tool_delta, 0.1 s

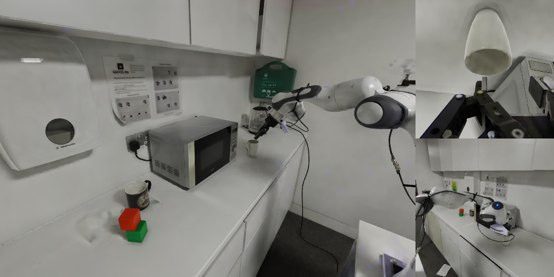R 309 399 1072, -56 80 20, -35 -1 -94, 55. Camera 549, 0 36 93, 100 0 0

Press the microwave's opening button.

R510549517499488496462
